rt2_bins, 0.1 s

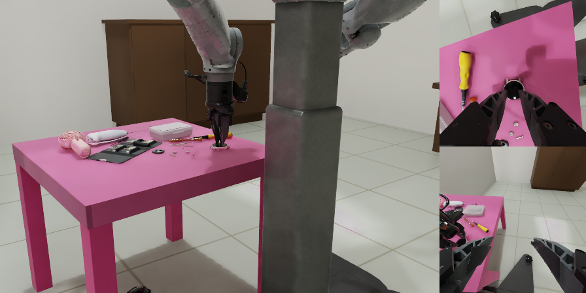R 244 -199 165, 78 13 -61, 16 -99 0, 79. L 269 27 24, 0 0 -100, -98 18 0, 21. Camera -669 613 323, 81 -51 -28, -53 -85 0

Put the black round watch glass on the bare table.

0 128 128 128 128 128 128 0 128 128 128 128 128 128 191
